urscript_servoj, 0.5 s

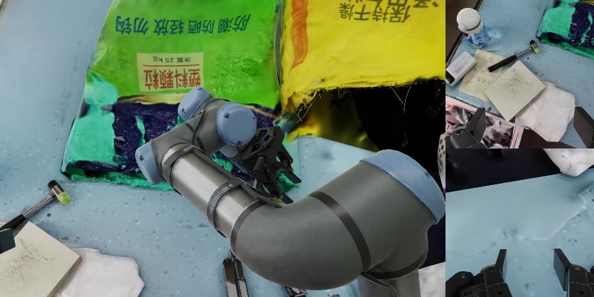R joints -72 -118 -95 -101 65 156, 491 -306 95, -47 -59 -66, -78 62 0, 50. L joints -46 -53 -111 -84 69 41, 378 267 435, 50 0 -86, -2 -100 -1, 87. Camera -9 -7 1196, 50 -14 -85, -27 -96 0
servoj([-1.2621, -2.0623, -1.6531, -1.7550, 1.1411, 2.7172]) # right
rq_move(110) # right
servoj([-0.7985, -0.9244, -1.9314, -1.4585, 1.2115, 0.7123]) # left
rq_move(1) # left

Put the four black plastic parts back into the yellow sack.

servoj([-1.3197, -2.1096, -1.5716, -1.8614, 1.5739, 3.1244]) # right
rq_move(108) # right
